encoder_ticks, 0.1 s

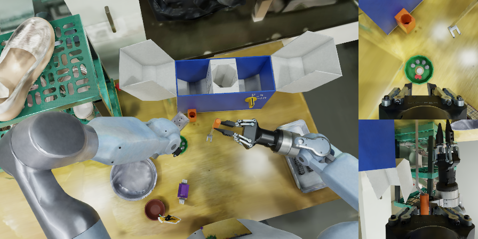R joints -79 35 14 107 -133 -25 40, 372 -102 265, 47 88 8, -88 47 0, 18. L joints 133 77 -66 -105 -124 27 -18, 379 41 77, 6 -9 -99, -84 -54 0, 31. Camera 170 71 1178, 26 -7 -96, -26 -97 0
1151,2449,2212,3260,534,1760,2500,18,3563,2926,1302,854,640,2357,1847,31

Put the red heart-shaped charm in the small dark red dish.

1150,2450,2211,3260,531,1763,2501,0,3566,2927,1302,856,642,2358,1848,30
